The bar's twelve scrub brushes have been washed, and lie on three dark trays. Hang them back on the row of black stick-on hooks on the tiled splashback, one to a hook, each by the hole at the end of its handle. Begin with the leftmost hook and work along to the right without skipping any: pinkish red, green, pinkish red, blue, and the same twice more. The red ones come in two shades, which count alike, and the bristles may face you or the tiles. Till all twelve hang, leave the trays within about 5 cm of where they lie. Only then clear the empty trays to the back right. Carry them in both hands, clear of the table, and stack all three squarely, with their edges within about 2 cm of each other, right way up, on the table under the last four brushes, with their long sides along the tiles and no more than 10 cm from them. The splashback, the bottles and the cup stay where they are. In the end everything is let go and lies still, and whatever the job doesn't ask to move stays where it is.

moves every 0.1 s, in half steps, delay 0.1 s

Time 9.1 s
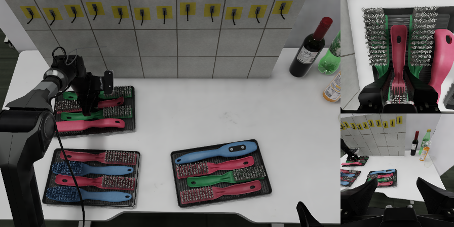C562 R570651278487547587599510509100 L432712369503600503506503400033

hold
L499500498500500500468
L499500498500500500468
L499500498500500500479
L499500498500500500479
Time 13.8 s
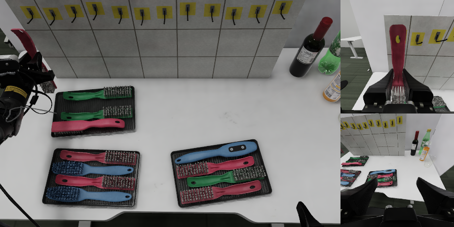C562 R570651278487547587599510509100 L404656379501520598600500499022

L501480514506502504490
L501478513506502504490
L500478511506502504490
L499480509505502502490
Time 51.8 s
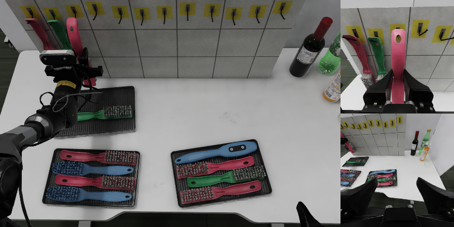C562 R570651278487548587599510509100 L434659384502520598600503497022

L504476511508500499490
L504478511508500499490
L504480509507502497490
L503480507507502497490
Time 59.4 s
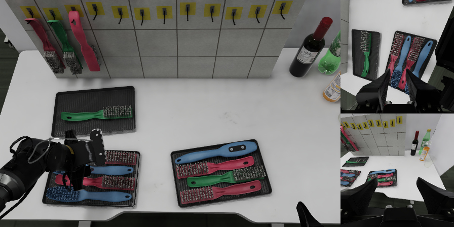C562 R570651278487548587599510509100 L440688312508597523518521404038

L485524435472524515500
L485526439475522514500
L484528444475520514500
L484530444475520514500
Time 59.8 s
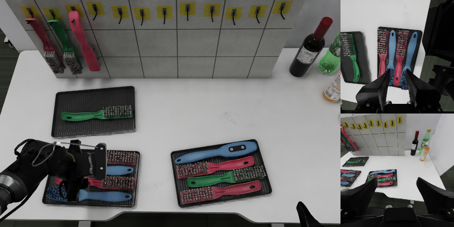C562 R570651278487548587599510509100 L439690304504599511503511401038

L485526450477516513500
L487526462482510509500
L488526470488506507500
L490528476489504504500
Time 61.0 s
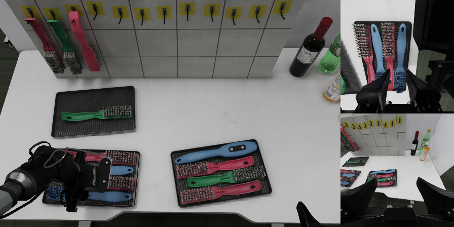C562 R570651278487548587599510509100 L437698298499600501494501400038

L494508485494500502500
L496506489
L497504493
L496502495
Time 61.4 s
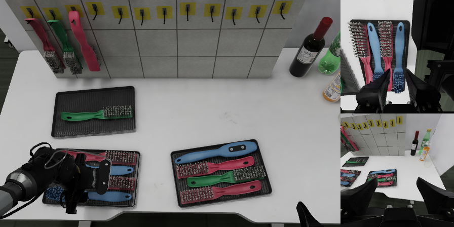C562 R570651278487548587599510509100 L437699297499600500494500400038

hold
hold
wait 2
L498512501501502502493
L496524501501502502493
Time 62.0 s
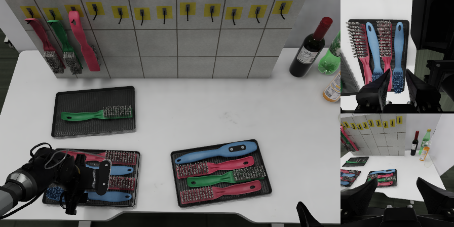C562 R570651278487548587599510509100 L437699296499600499494499400036

L496532501
L498530505
L500526506
L500522506
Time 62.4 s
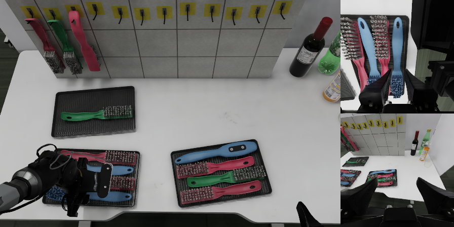C562 R570651278487548587599510509100 L436704295498600498493498400032

L500518504
L500518504
L500518504
L500516504
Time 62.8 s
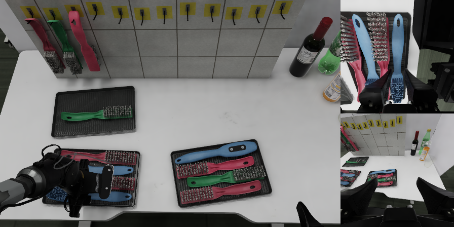C562 R570651278487548587599510509100 L436707296498600498493498400032

L500510504
L500504504
hold
hold
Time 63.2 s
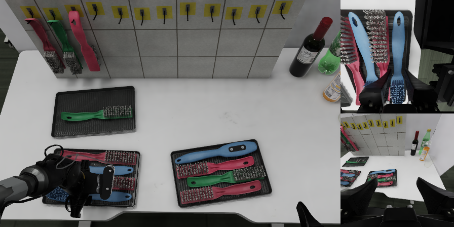C562 R570651278487548587599510509100 L436709296498600499493498400032

hold
L499504503
L499508503
L499510503
L499512503
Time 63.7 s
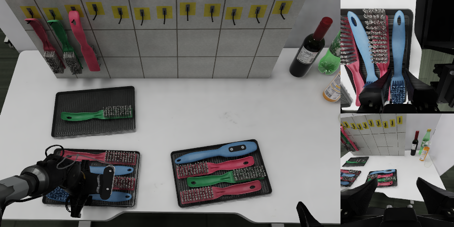C562 R570651278487548587599510509100 L436710296498600499493499400032

L501512502
L501514502
L501514502
L501514502
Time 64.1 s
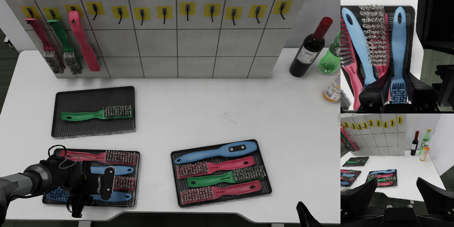C562 R570651278487548587599510509100 L436712296498600499493499400032

L500510500
L500504500
hold
hold
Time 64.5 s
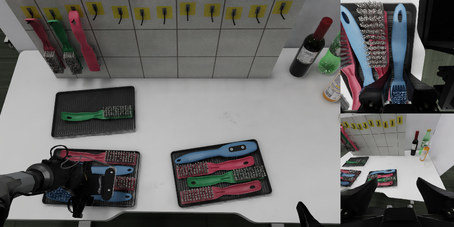C562 R570651278487548587599510509100 L436713296498600499492499400031

L500502500500500500469
L500502500500500500469
L499502498500500500479
L499502498500500500479
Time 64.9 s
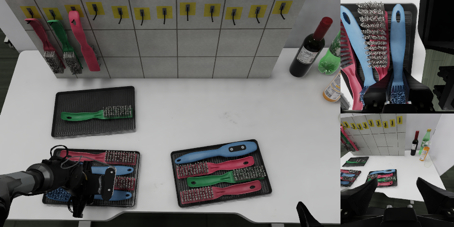C562 R570651278487548587599510509100 L436713296498600499492499400022

L499502498500500500479
L499456503506494498490
L501410508511490496490
L504382509520482490490
L506376515526476483490
L511390517531472479490
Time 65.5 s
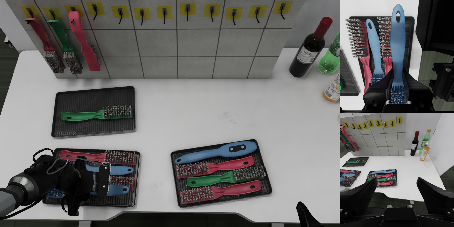C562 R570651278487548587599510509100 L436701298501600508497508400022

L514402518532472477490
L517418521531470475490
L519426527530470473490
L523442536529470469490
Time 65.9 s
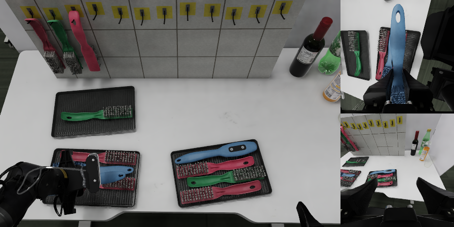C562 R570651278487548587599510509100 L438687300509596525513523404022

L525450546531470469490
L524462561532468468490
L523472568532464468490
L518480577531462469490
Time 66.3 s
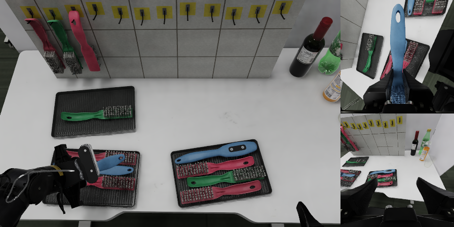C562 R570651278487548587599510509100 L441682306518590540533533411022

L513482583528462472490
L509480589528462472490
L506476592528462472490
L507468594528464474490
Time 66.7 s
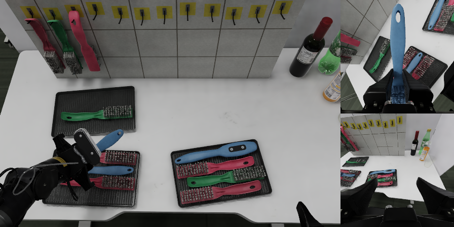C562 R570651278487548587599510509100 L443682318520581555554538425022

L507460594528466474490
L510450597532468472490
L514442600534472472490
L517440598533474470490
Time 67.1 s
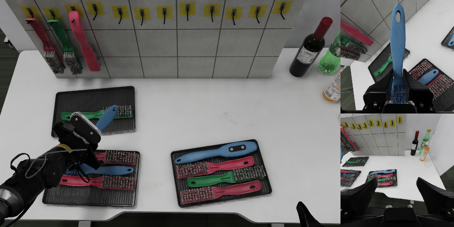C562 R570651278487548587599510509100 L443680331518571568571538441022

L519440596532474468490
L516442595534474467490
L515442593534474467490
L511440593534472467490
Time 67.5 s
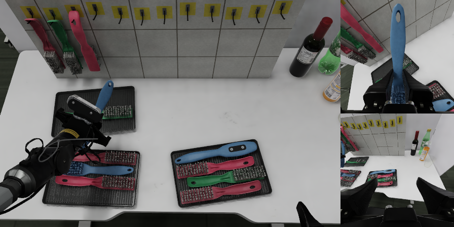C562 R570651278487548587599510509100 L445676345517559579584533458022

L509438593532470466490
L506434590532470466490
L505432588532472466490
L503428585532472466490
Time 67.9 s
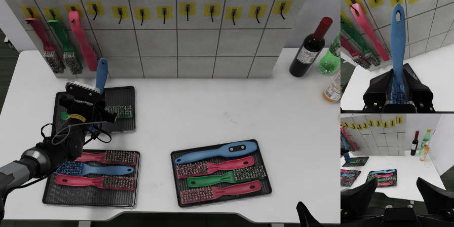C562 R570651278487548587599510509100 L446671359511546588594524475022

L505428582532474466490
L504440559525480475490
L504444552521484477490
L502448549520486479490
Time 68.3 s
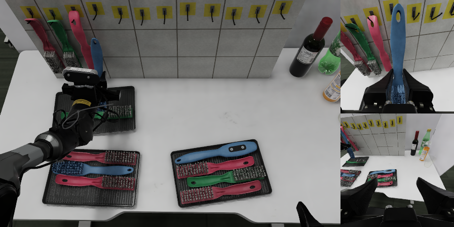C562 R570651278487548587599510509100 L447666370505534594599512490022

L503450551520488479490
L503454540518490484490
L503462535513492489490
L504468531512496493490
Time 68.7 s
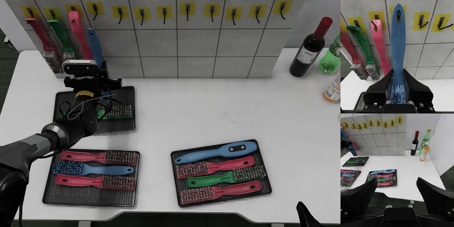C562 R570651278487548587599510509100 L447664376502530595600505496022

L505472528511498496490
L503470523509498496490
L502468521509498496490
L504468520509500496490
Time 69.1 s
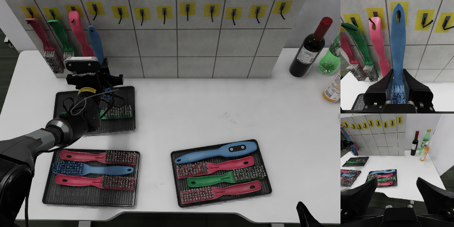C562 R570651278487548587599510509100 L447665379501529596600504497022

L504470520509500496490
L501472519509500496490
L500472517509500496490
L500470515509498496490
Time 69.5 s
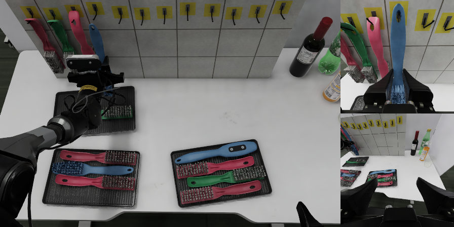C562 R570651278487548587599510509100 L448665381502529596600503497022

L501468514510498498490
L501468514510498498490
L501468513510498498490
L500466511509498496490
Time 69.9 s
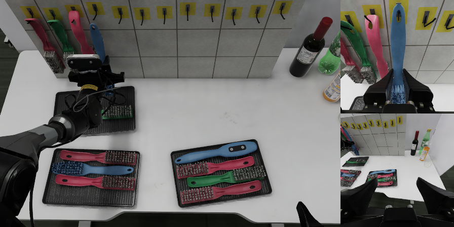C562 R570651278487548587599510509100 L448666381502529596600503497022

L500464511509498496490
L500464511510498498490
L499466509510498498490
L500472506508500499490
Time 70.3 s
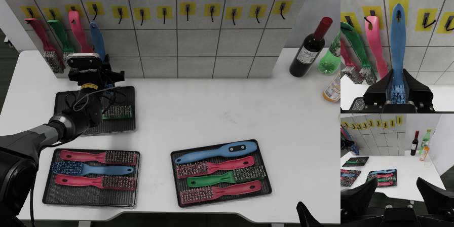C562 R570651278487548587599510509100 L448665382502528596600503497022

L500478504
L501484502
L498486501
L498490501
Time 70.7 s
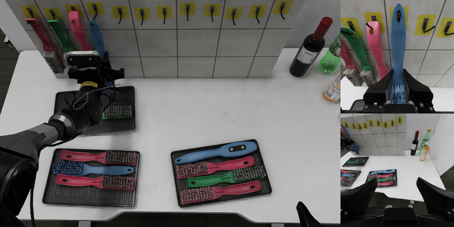C562 R570651278487548587599510509100 L448663383502526596600502498022

L500494500
hold
hold
hold
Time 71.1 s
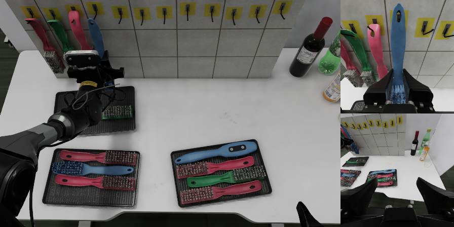C562 R570651278487548587599510509100 L448662383502525597600502498022

L499500503
L498502507
L499502509
L500504511
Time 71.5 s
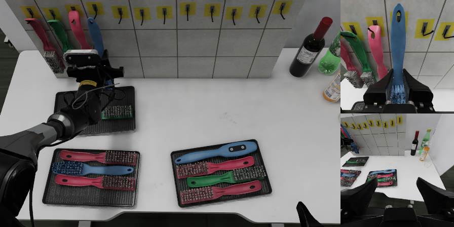C562 R570651278487548587599510509100 L448661383502525597600503498022

L502510510
L504516509497498499490
L504520509
L504522509
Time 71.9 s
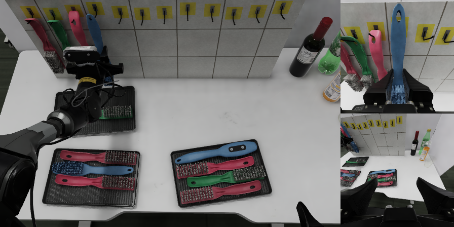C562 R570651278487548587599510509100 L448659385501523597600503498022

L504522509
L504522509
L505524513
L504526516
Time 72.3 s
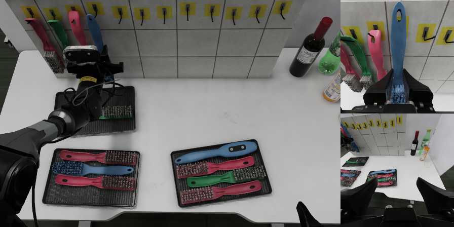C562 R570651278487548587599510509100 L448659386501522598600502498022

L504528520
L503528523
L504528520
L503530518494498500490
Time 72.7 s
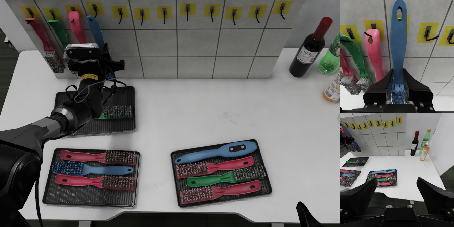C562 R570651278487548587599510509100 L448660388501522598600502499022

L503530518494498500490
L501528519
L500528517
L500528515
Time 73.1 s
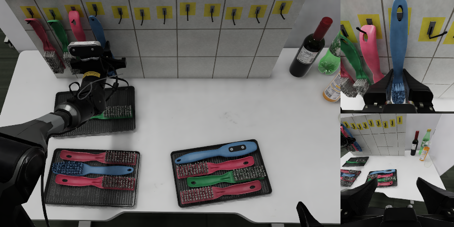C562 R570651278487548587599510509100 L448661391500522598600502500022

L500526511
L502524506
L503522501
L503522501494500500490
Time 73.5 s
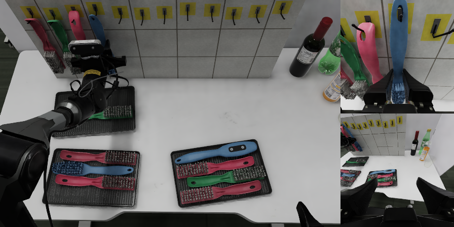C562 R570651278487548587599510509100 L448662393499522598600502500022

L503522501494500500490
L503522501494500500490
L502520499
L502514499
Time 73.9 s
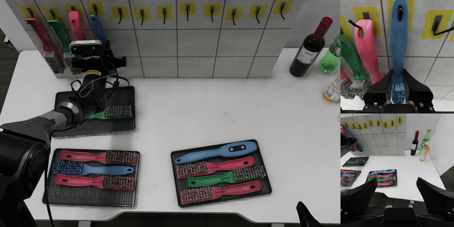C562 R570651278487548587599510509100 L448663393499523597600502500022

L502508499
L502504499
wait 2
L502498488
L500494478
L498492468
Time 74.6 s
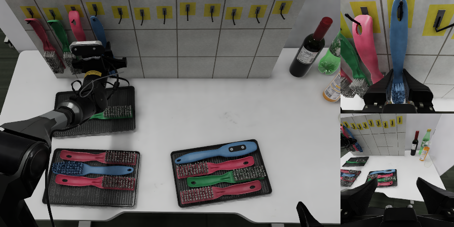C562 R570651278487548587599510509100 L448664393499524597600503500022

L497490460
L499488455488502498490
L499486455480504499490
L500490468482504498490
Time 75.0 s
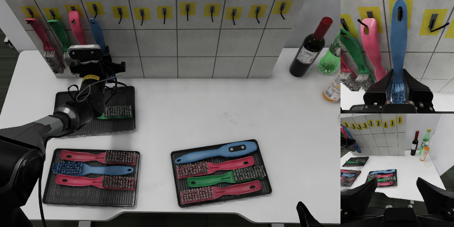C562 R570651278487548587599510509100 L448664388500528596600503500022

L499490470483504500490
L497492471481506501490
L496492469479506502490
L497492477487504501490
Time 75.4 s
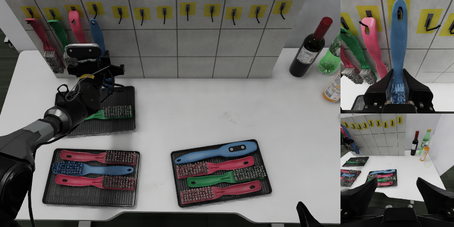C562 R570651278487548587599510509100 L448663383503539592600503496022

L497492493
L496490506
L497492514
L496492512
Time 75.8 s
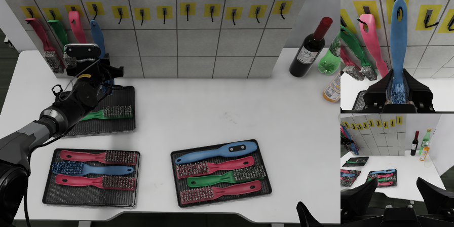C562 R570651278487548587599510509100 L448663382504543590600502495022

L497498510
L497500508
L497500508
L496498506
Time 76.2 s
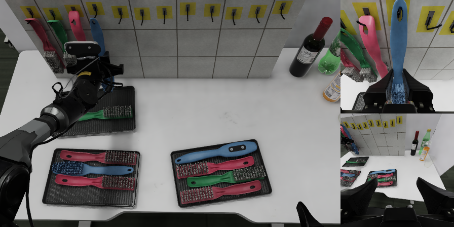C562 R570651278487548587599510509100 L448663383503543590600502495022

L498498505
L499496503
L499496503
L498496501
L498496501
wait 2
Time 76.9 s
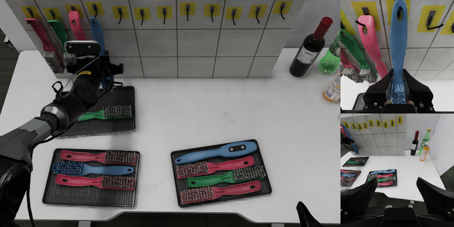C562 R570651278487548587599510509100 L448663384503542590600503495022

L497494503502498499490
L495490504
L497492503
L498496501
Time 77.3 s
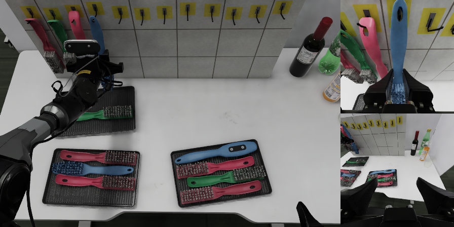C562 R570651278487548587599510509100 L448662384503542591600502495022

hold
hold
hold
hold
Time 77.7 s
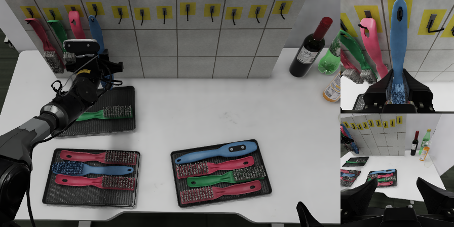C562 R570651278487548587599510509100 L448662384503542591600502496022

L501500502
L502500506
L502502510
L501506513
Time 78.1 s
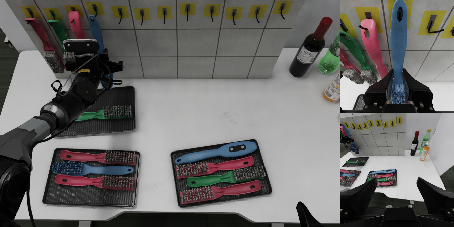C562 R570651278487548587599510509100 L448662385503541591600502496022

L500510517
L499512520500498500490
L500510515
L501510514
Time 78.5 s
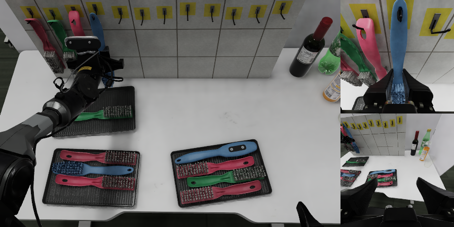C562 R570651278487548587599510509100 L448663387502541591600502496022

L500508515
L498508516
L498510516
L497512514498498501490
